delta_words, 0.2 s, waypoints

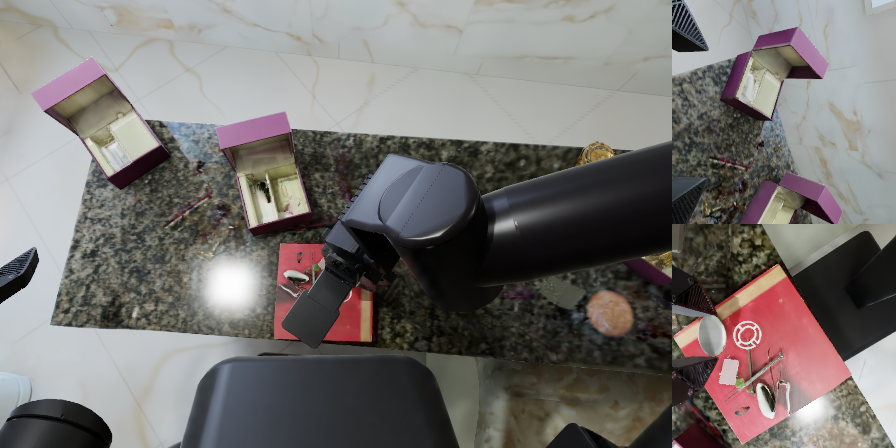R 25 653 120, -3 100 1, -82 -3 57, 37. L -434 558 161, 38 58 72, 88 2 -48, 103. Camera 742, 0 96 29, 100 0 0

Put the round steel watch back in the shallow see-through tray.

R right 50 down 4 away 15 cw 2 tipleft 1 close 37
